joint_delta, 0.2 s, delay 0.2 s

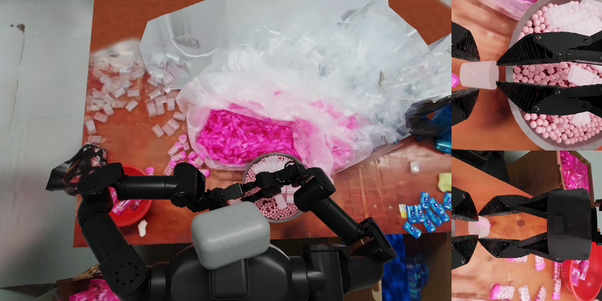R joints -5 -47 26 -131 0 31 75, 269 -66 163, -16 69 -70, 98 22 -1, 17. L joints -70 39 -94 -129 89 56 30, 259 -32 122, 11 -46 -88, -97 -23 -1, 34. Camera 76 1 1373, 30 -1 -95, -4 -100 0

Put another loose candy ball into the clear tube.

R520469453591470384516499 L500500500500500500500466
